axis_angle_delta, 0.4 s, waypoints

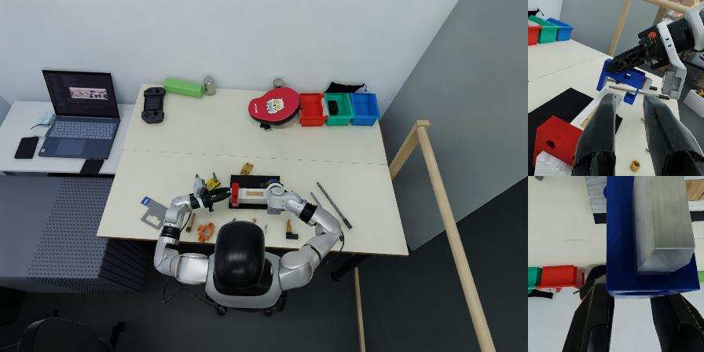R 355 -81 127, 69 5 -72, -4 100 4, 24. L 296 84 161, 35 -94 5, -89 -31 33, 18. Camera -155 -40 1126, 48 0 -88, 3 -100 2

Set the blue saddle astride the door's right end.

right position: 0.2 -0.4 -0.2; rotation: -0.68 -0.57 -0.46 1.8; gripper: 0.0
left position: 0.0 0.0 0.0; rotation: 0.57 0.81 -0.08 0.3; gripper: 1.8
